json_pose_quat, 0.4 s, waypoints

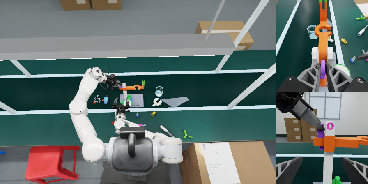R 468 105 232, 100 0 -7, 0 -100 0, 69. L 563 110 281, 0 -73 -68, -100 2 -2, 6. Camera -152 -30 1395, 50 0 -86, -2 -100 -1
{"right": {"position": [0.468, 0.105, 0.232], "rotation": [0.001, 0.733, 0.002, 0.681], "gripper": 0.069}, "left": {"position": [0.563, 0.110, 0.281], "rotation": [0.278, 0.641, -0.656, 0.284], "gripper": 0.006}}

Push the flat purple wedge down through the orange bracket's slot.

{"right": {"position": [0.467, 0.105, 0.232], "rotation": [0.000, 0.730, -0.001, 0.684], "gripper": 0.070}, "left": {"position": [0.562, 0.109, 0.273], "rotation": [0.280, 0.640, -0.659, 0.280], "gripper": 0.000}}
